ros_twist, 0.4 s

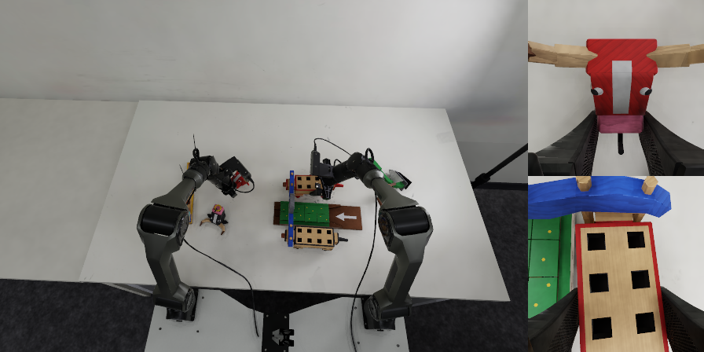R 402 -116 67, 12 50 -86, 99 -4 12, 66. L 392 187 47, 18 -23 -96, -77 -64 0, 35. Camera -81 34 996, 48 3 -88, 4 -100 -1

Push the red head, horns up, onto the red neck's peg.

right_twist: {linear: {x: 0.000, y: 0.000, z: 0.000}, angular: {x: 0.00, y: 0.00, z: 0.00}}
right_gripper: {position: 0.026}
left_twist: {linear: {x: 0.007, y: -0.089, z: 0.000}, angular: {x: -0.12, y: -0.06, z: -0.67}}
left_gripper: {position: 0.000}
